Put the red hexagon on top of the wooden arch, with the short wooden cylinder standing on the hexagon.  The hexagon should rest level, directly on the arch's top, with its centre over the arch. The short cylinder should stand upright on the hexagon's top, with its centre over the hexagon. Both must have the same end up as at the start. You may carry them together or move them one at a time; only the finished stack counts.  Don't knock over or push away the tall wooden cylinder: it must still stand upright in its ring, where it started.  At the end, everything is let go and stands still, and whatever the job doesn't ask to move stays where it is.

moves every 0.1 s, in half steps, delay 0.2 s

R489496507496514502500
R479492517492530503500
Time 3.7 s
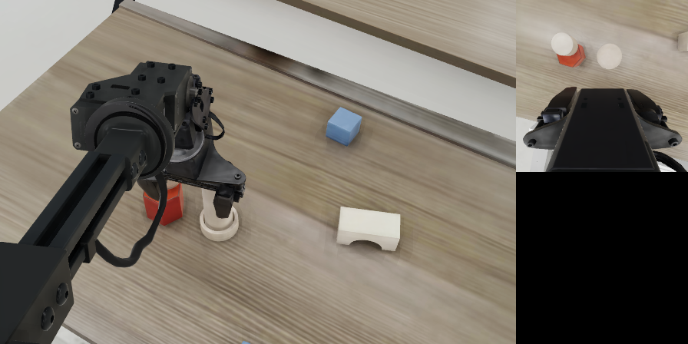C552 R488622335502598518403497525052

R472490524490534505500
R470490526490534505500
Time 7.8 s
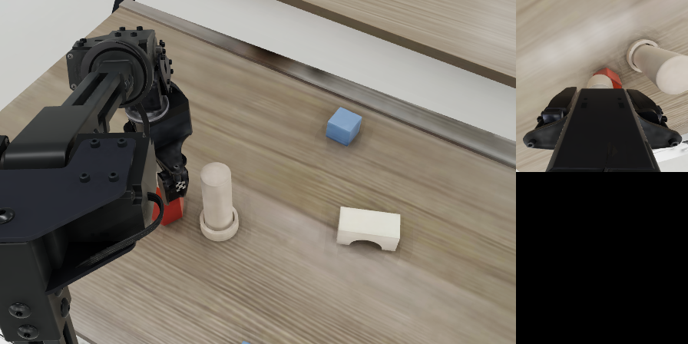C552 R477635351500600499445501583052

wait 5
R504504498
R508506497
R508504497
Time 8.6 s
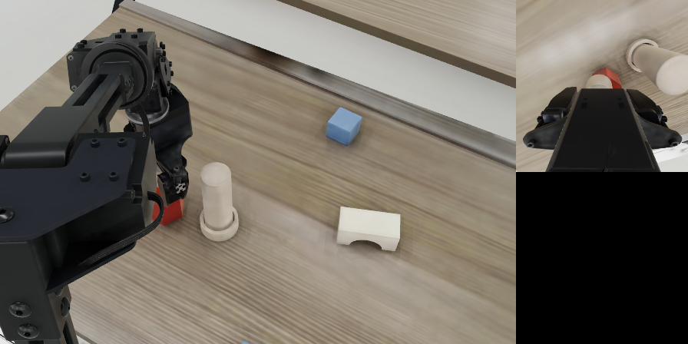C552 R477635350500600499445501583052

R506508498
R502512500
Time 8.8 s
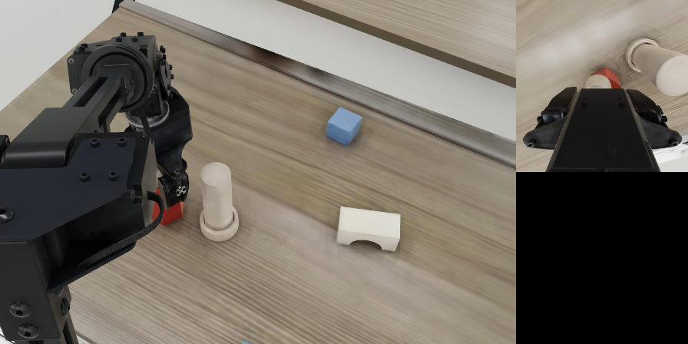C552 R477636350500600499444501583052

R502514498
R502514500
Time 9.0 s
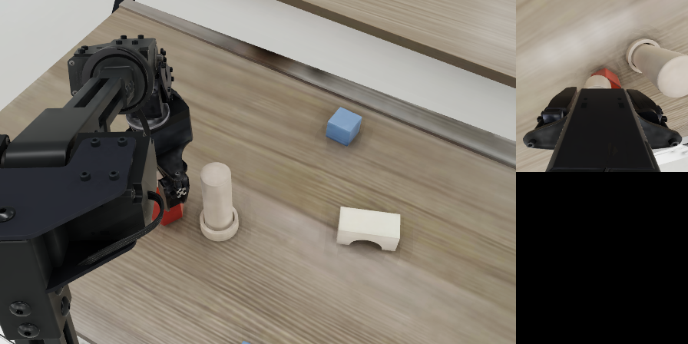C552 R477637350500600499444501583052

R502508500500500500474
R502504500500500500474
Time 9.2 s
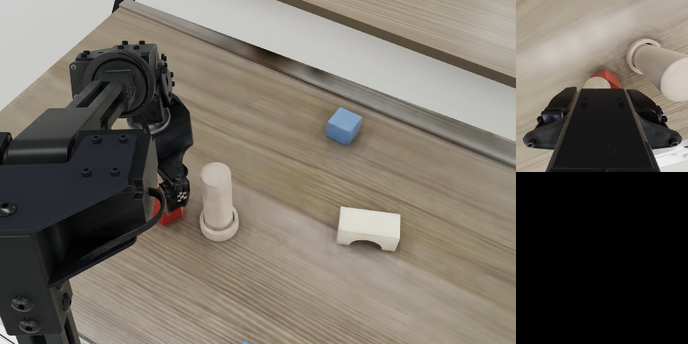C552 R477638350500600499444501583052

R502502500500500500487
R502502498498498500490
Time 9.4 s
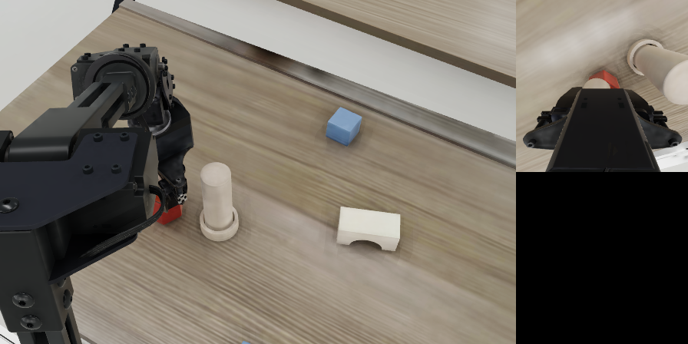C552 R477639350500600500444500583037

R502500500500498500490
R504502500500500500490
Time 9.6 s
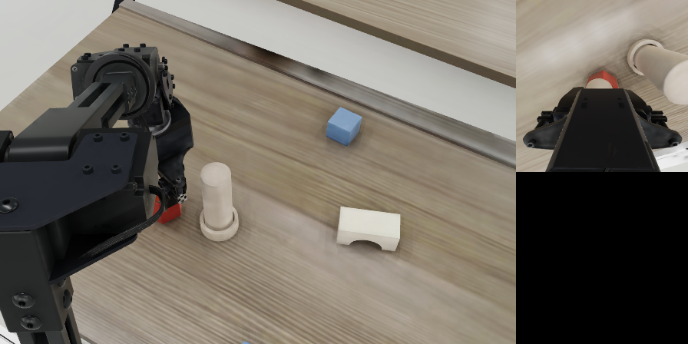C552 R477639350500600500444500583037

R502502500
hold
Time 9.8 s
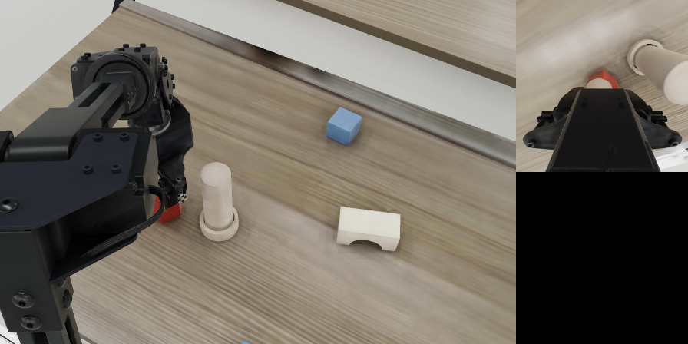C552 R477639350500600500444500583037

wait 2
R500478500
R500456500
R503438514500494500490
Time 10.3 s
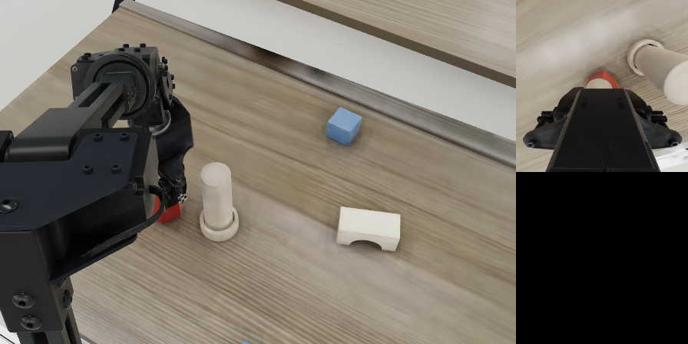C552 R477639350500600499444501583037

R506422534504490498490
R535420549508488499490
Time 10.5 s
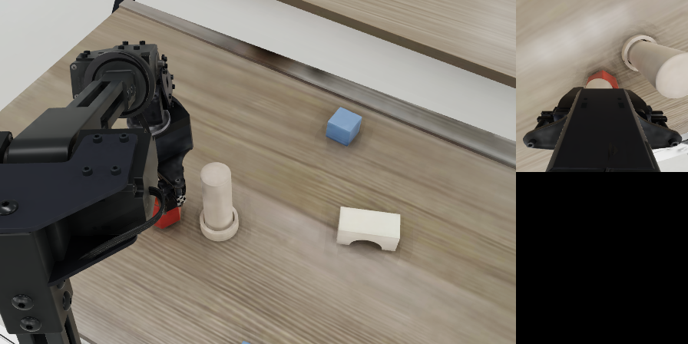C552 R477637349500600495443504582037

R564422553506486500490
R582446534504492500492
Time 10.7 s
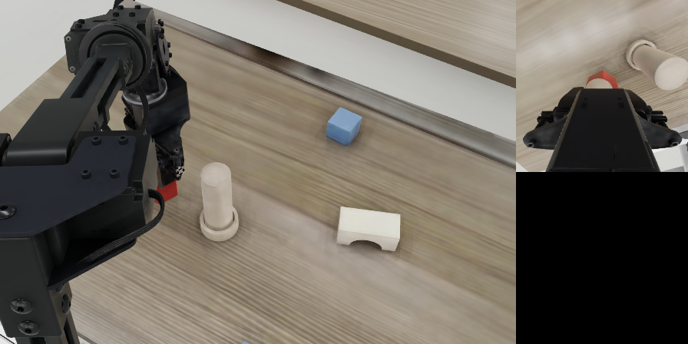C552 R478629353500600496439503579036

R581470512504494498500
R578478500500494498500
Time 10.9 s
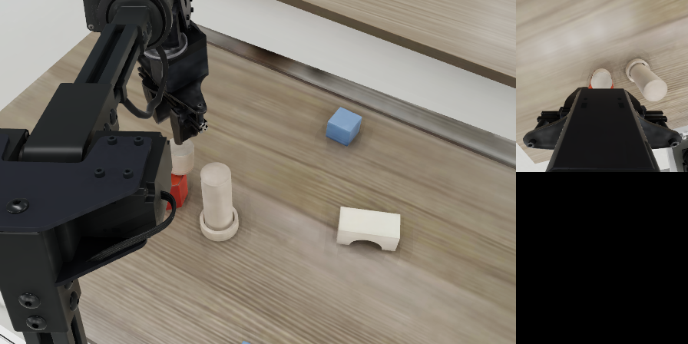C552 R486620358500600499433501575027

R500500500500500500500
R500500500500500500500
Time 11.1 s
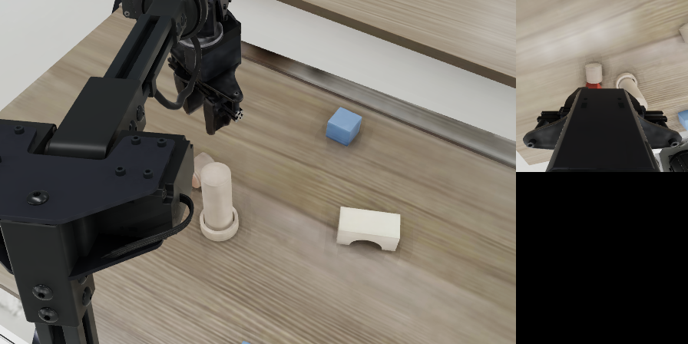C552 R493619358500600498431501572027

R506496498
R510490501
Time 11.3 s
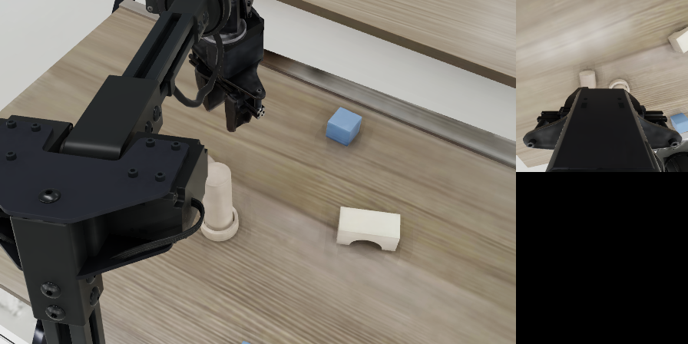C552 R493620358500600498431501573027

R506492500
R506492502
